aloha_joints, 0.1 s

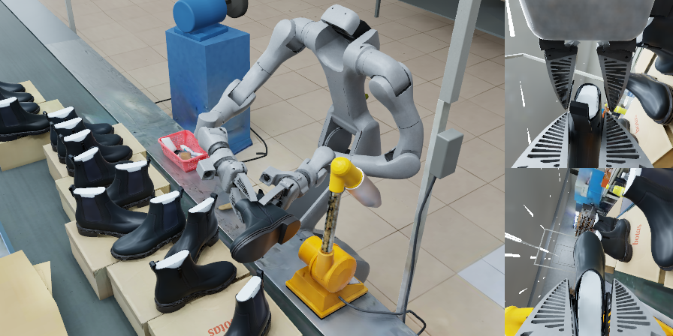R joints -33 -15 -43 -79 113 -43 -7, 545 273 319, 21 97 -14, 22 -19 -96, 74. L joints 91 21 32 -125 62 58 27, 516 287 310, 90 41 18, 28 -20 -94, 58. Camera 1226 1317 1312, -46 -69 -56, -83 55 0
[1.583, 0.371, 0.565, -2.183, 1.078, 1.013, 0.478, 0.48, -0.568, -0.266, -0.757, -1.381, 1.979, -0.744, -0.125, 0.62]

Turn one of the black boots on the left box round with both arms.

[1.585, 0.371, 0.563, -2.184, 1.078, 1.011, 0.477, 0.14, -0.552, -0.241, -0.767, -1.351, 1.969, -0.738, -0.118, 0.28]
